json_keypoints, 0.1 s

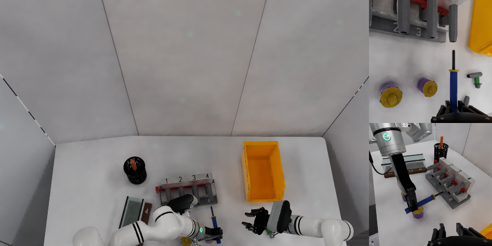R 332 -173 139, 28 61 -74, 91 -41 0, 30. L 284 -64 102, 1 -51 -86, 13 -85 50, 14. Camera 56 58 1359, 48 -2 -88, -3 -100 0
{"right": {"points": [298.3, -246.4, 227.6, 309.1, -162.7, 138.7, 354.7, -183.3, 138.9]}, "left": {"points": [282.7, -2.9, 205.6, 285.8, -78.1, 110.6, 281.4, -49.5, 93.7]}}

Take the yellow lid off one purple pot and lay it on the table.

{"right": {"points": [297.9, -222.3, 222.1, 301.4, -141.9, 129.6, 348.6, -159.0, 130.1]}, "left": {"points": [284.7, 9.6, 220.2, 289.8, -63.6, 124.8, 285.6, -47.2, 114.1]}}
